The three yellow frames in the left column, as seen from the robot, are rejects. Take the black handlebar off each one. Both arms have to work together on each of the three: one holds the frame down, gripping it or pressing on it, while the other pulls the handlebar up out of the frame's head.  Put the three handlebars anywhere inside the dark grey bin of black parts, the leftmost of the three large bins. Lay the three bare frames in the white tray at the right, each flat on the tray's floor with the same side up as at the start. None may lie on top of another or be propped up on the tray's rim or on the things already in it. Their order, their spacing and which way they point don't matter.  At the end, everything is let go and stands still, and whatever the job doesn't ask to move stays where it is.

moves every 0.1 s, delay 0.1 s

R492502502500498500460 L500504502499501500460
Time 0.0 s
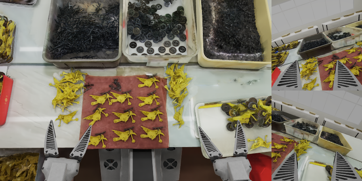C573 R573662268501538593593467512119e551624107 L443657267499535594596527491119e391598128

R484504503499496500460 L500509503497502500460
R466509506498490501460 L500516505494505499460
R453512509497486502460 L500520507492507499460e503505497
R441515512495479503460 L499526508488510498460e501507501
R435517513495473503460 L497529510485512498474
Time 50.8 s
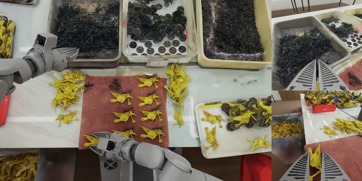C573 R454699256426564517522500598037e582659194 L434669352527572564593499462004e394612219

R540474521501499502490 L491512548503490499497
R556474520502499504490 L494518541502492500497
R566482513502499504490 L497519529501495500497
R569489504500498504490 L497515521502496500497
R571494500500499504490 L497512513502497501497
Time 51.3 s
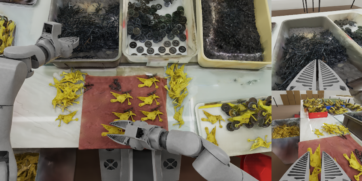C573 R484685267420558518521498598037e602649190 L431679369519570569597499475004e403613230

R572497498500499504490 L498512508
R572502493499499503490 L498511504500499501497
R572503494499500502490 L498509503
R571505491498501501490e521476461 L499504503
R571506489498502501490e513482463 L498501503
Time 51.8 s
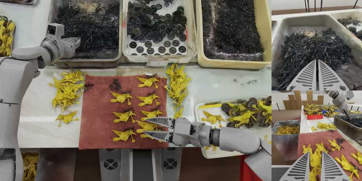C573 R518682269418553520522497598037e620637175 L431684370518570569597499476004e405614231

R569509487498503500490 L498500502
R569510487497504499490 L498499502
R569510488497504498490 L498498502
R569510489497505497490 L498498502
R570511489497506496490 L498499502
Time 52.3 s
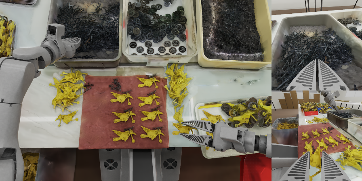C573 R558685265422557525529498596037e624629161 L431684370517570569597499476004e405614231

R569512488497506495490 L499499501
R569514488497505495490e507484488
R569516488498505496490e508482493
R562517488498504497490
R556517488498503498490
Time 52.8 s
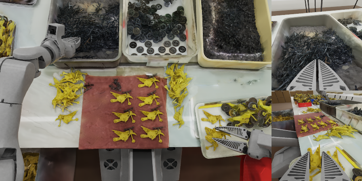C573 R591693259429564529537500593037e627623157 L431684370517570569597500476004e405614231

R541512493
R528509497e508488507
R518505499e510483506
R514506497
R506503499
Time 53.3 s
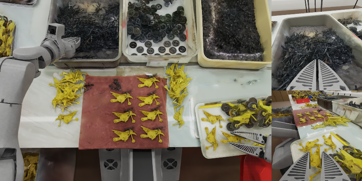C573 R603698257430565529538500592036e628621159 L430684370517570569597500476004e405614231

R502498502
R499496503
R499496502
R499496502
R499497502
R499497502
R499498501
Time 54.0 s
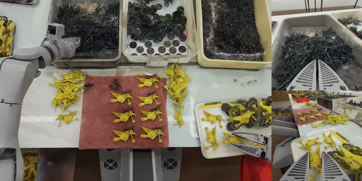C573 R603698257429564529538500592036e628621159 L430684370517570569597500476004e405614231

hold
hold
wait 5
R500509500500501500490 L500500500500499500514
R499516500 L500500500500499500512
R500516502 L502502499500500499510
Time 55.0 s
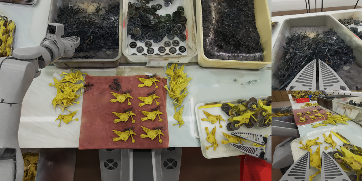C573 R602701257429564529539500592036e629621160 L430683371516570570597500477014e405614231

R502512504e503495504 L502502499
R502509504e505492504 L501496500
R502506501 L501491501
R502505499500501499514 L501485499
R502505499500501499510 L500478498
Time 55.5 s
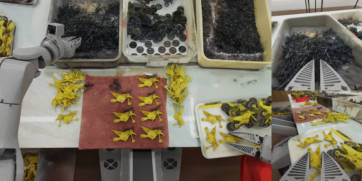C573 R602703258429563531539499592037e629620161 L430681370517570569597500477014e404614230

R502502498499500499509 L499468491
R501497499 L500461485
R501490499 L500467474
R500485498 L500475466
R501477494e505483490 L500488468e485502480
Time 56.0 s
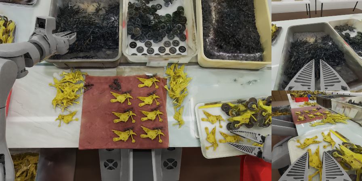C573 R603699259430564531539498592044e630618160 L430663361517569571597499477014e399613226

R503470491e504481486 L501496474e487499483
R503475486 L496498482
R503480486 L497499487
R503486490 L500502492
R503491493e503488494 L500502496e493489496
